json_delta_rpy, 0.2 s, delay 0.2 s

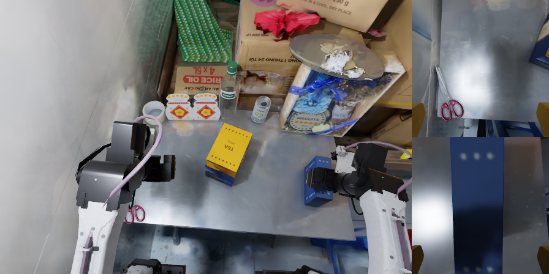R 294 -321 150, 33 -5 -94, -16 -99 -1, 94. L 278 222 287, 47 3 -88, 2 -100 -2, 93. Camera 53 52 866, 47 3 -88, 5 -100 -1

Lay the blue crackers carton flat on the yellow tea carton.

{"right": {"position": {"x": 3.2, "y": -1.6, "z": -10.5}, "rotation": {"roll": -0.2, "pitch": -0.1, "yaw": -0.2}, "grip": 0.85}, "left": {"grip": 1.00}}
